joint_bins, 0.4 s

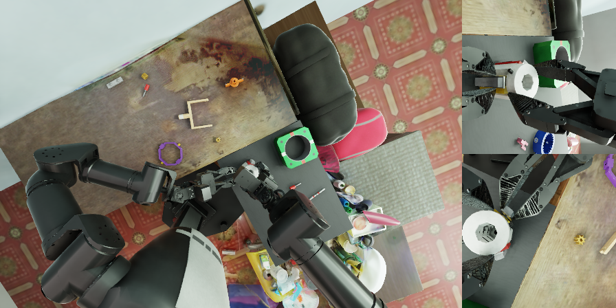R joints 67 -159 -62 -113 -88 48 11, 352 16 81, -1 26 -97, 100 5 0, 63. L joints 8 61 -43 -145 44 23 31, 312 45 59, 69 -54 -49, -61 -79 1, 17. Camera 416 173 819, -8 -7 -99, 66 -75 0

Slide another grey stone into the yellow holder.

128 128 128 128 128 128 128 60 125 125 128 129 129 131 128 0
